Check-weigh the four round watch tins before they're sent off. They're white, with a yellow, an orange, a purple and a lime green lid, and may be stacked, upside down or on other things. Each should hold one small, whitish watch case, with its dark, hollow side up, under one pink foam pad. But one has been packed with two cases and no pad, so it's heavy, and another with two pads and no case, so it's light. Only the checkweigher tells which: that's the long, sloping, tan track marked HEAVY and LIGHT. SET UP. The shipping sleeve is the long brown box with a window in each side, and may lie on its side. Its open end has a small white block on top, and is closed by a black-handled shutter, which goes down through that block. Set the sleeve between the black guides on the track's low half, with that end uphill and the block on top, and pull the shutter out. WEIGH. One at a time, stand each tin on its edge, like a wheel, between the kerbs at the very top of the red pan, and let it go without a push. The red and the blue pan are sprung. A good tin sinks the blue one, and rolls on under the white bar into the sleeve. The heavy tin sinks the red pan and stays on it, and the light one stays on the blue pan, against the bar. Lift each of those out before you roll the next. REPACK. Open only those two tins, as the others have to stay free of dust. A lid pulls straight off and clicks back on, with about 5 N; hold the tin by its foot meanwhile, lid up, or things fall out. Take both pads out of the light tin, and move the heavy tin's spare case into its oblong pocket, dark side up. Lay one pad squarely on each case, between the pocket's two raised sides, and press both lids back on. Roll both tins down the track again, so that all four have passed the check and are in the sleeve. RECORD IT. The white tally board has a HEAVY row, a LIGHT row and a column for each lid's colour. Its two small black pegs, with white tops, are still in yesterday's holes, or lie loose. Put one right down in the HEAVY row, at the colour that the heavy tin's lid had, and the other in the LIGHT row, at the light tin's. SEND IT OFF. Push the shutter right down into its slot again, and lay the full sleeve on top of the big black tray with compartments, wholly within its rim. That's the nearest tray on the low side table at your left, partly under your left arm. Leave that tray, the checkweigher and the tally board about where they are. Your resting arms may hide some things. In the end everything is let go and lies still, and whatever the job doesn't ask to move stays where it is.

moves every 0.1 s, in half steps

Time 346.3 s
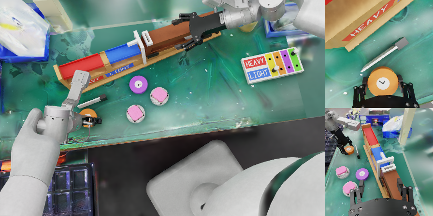C577 R503690345410542490489499599070e631647310 L431737293503596526598501482062e427630210

L502500501500500500486
L500500500500500500490
L501500498500500500490
L501500498500500500490
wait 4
L500494500
L500486500
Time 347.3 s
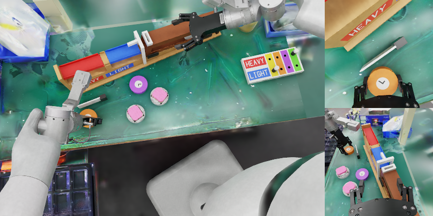C577 R503690345410542490489499599070e631647310 L432736292503597526598501482061e427629209

L499474502
L498466503
L519450508
L541438510
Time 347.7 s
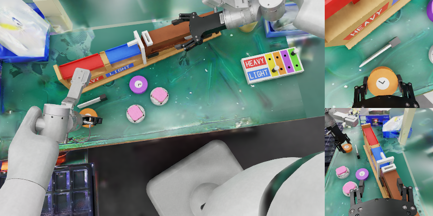C577 R503690345410542490489499599070e631647310 L434729292503597525599501483061e427627208

L558448514
L563464513
L557478508
L560482511
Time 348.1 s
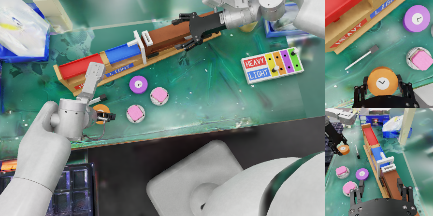C577 R503690345410542490489499599070e631647310 L446723293503597526599501483061e427625208

L566484512
L560488511
L559494508
L559498508
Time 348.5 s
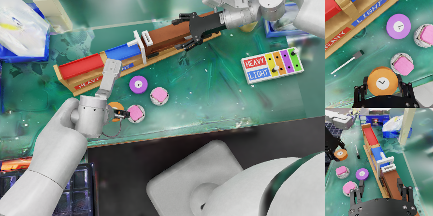C577 R503690345410542490489499599070e631647310 L458721295503597526599502483061e428625212

L557498508
L536500507
L527508506
L524514504
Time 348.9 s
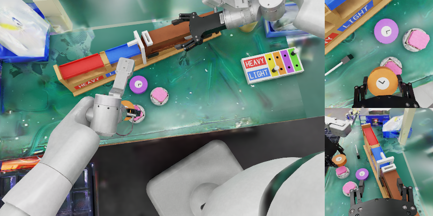C577 R503690345410542490489499599070e631647310 L465722296503597526598502483061e429626215

L524516504
L519512503
L515510503
L512510503
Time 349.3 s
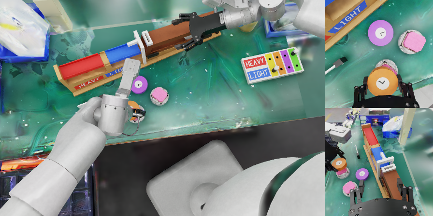C577 R503690345410542490489499599070e631647310 L468724296503596526598502483061e430627218

L513510502
L512510500
L512508500
L509506501
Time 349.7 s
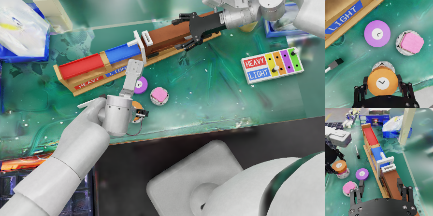C577 R503690345410542490489499599070e631647310 L470726296503596526598502483061e430628219

L504502501
hold
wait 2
L502506501
L502512501
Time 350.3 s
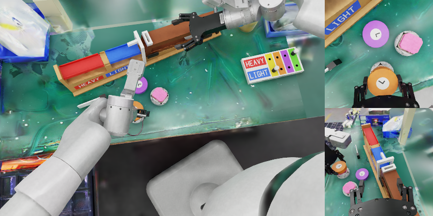C577 R503690345410542490489499599070e631647310 L471727296503596526598501482061e430629219

L502512501
L500512500
L500514500
L500512500
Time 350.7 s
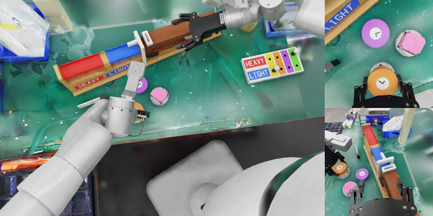C577 R503690345410542490489499599070e631647310 L471729296503596526598502483061e431630220

L502512501
L501512503
L500512500
L500512500
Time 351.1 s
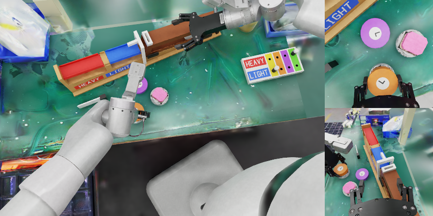C577 R503690345410542490489499599070e631647310 L471731296503596526598502482061e431631221

L500512500
L500514500
L500512500
L500508500
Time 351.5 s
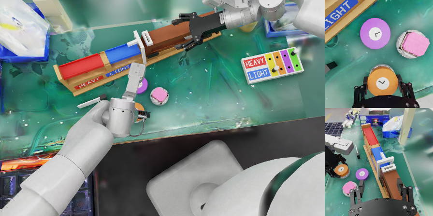C577 R503690345410542490489499599070e631647310 L471732297503596527598502482061e431631221

L500500500
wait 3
L500494500
L500488500
L499476502
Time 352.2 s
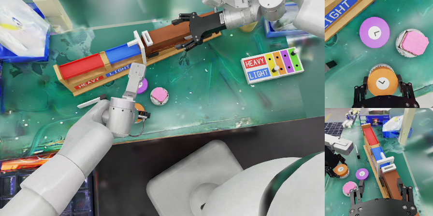C577 R503690345410542490489499599070e631647310 L471732296503597525598501482061e431631220

L498466503
L493448510519496503490
L490436512535494509490
L483434511539492509490
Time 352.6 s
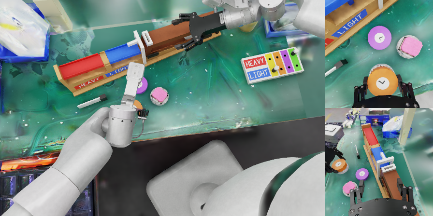C577 R503690345410542490489499599070e631647310 L469722298499592540599508486061e428629213

L481434514539492506490e484508430
L475436517538492508490e487514432
L474442514538492508490
L473444516538494508490
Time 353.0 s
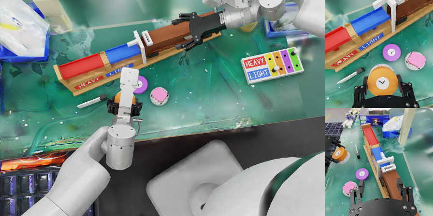C577 R503690345410542490489499599070e631647310 L464709302490576564598517495061e426630201

L469446515538492508490
L463452516538492508490
L462456518536492507490
L455466521536492507490
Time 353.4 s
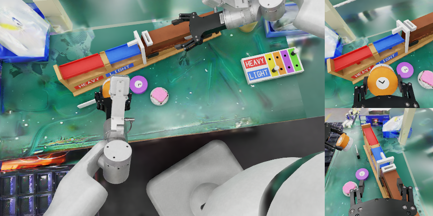C577 R503690345410542490489499599070e631647310 L457698307483554582597523505061e426633193

L451472523538492508490
L443486525535490509490
L442494527535492509490e504538498
L442500527535492509490e504544505
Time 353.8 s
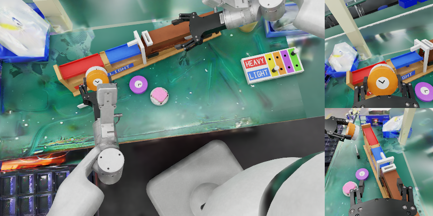C577 R503690345410542490489499599070e631647310 L446694312475529593595526518061e426638191

L442504527536492507490
L443500525538492508490
L441498521535492509490
L465502513518496505490
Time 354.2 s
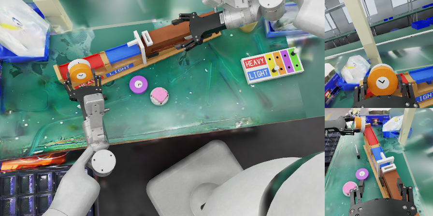C577 R503690345410542490489499599070e631647310 L434693317469504595592525529061e427646196

L470500514518496505490
L466494516526496505490
L464502515523494505490
L480502508512496503490
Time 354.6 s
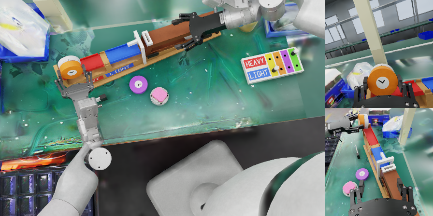C577 R503690345410542490489499599070e631647310 L428693320466489594591523535061e429651200

L491506511511498502490e510528511
L490506512512498503490
L490512512512498503490
L492506512511498502490
